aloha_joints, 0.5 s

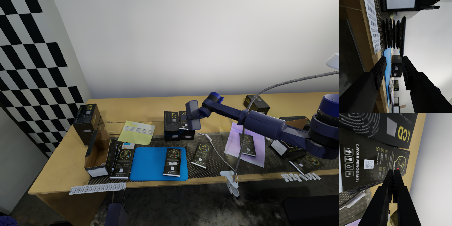R joints 6 94 -6 -34 57 41 -44, 836 -109 159, 69 13 -71, 70 12 70, 1. L joints 30 74 42 -88 43 110 137, 445 211 38, 100 4 -1, 1 0 100, 21. Base. Camera 170 0 744, 77 0 -64, 1 -100 1
[0.515, 1.287, 0.737, -1.528, 0.746, 1.923, 2.390, 0.26, 0.097, 1.644, -0.104, -0.594, 0.987, 0.715, -0.759, 0.01, 0.000, 0.000, 0.000]

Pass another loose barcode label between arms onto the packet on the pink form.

[0.527, 1.292, 0.740, -1.477, 0.740, 1.903, 2.356, 0.27, 0.097, 1.653, -0.103, -0.574, 0.988, 0.709, -0.769, 0.00, 0.000, 0.000, 0.000]
